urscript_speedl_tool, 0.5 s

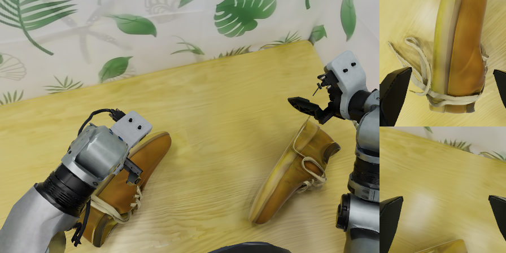R 237 549 325, -50 60 62, 80 4 60, 82. L -139 592 181, -2 99 14, 78 11 -61, 82. Camera 731, 0 91 41, 100 0 0

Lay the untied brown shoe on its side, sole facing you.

speedl(in_tool([0.000, 0.000, 0.000, 0.00, 0.00, 0.00]), a=5) # right
rq_move(0) # right
speedl(in_tool([0.055, 0.025, 0.014, 0.05, -0.31, 0.23]), a=5) # left
rq_move(0) # left
